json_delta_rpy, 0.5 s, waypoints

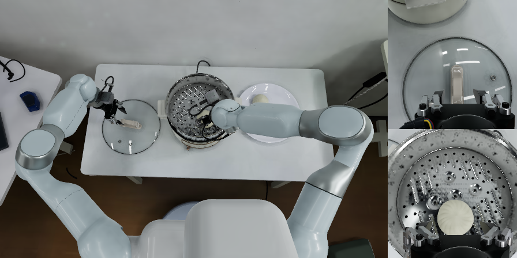R 508 -22 207, 30 17 -94, 49 -87 0, 90. L 536 357 108, -5 -30 -95, -98 17 0, 55. Camera 76 22 1345, 32 1 -95, 2 -100 -1

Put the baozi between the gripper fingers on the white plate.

{"right": {"position": {"x": 12.3, "y": 7.9, "z": -47.1}, "rotation": {"roll": -0.1, "pitch": 0.2, "yaw": 0.4}, "grip": 0.76}, "left": {"position": {"x": 0.1, "y": 0.0, "z": 0.1}}}
